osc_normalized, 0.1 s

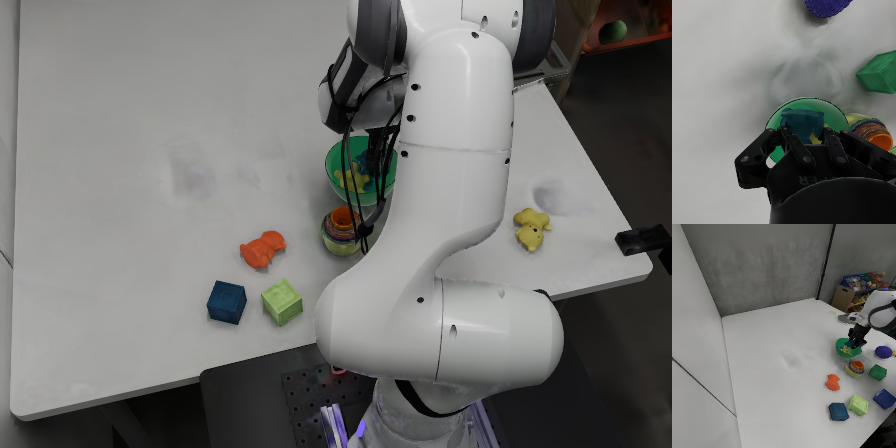R 566 -121 80, -2 0 -100, -89 45 2, 45. Camera -293 183 1159, 56 -14 -82, -25 -97 0

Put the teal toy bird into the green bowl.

[0.002, 0.001, -0.021, 0.000, 0.000, 0.000, 0.74]
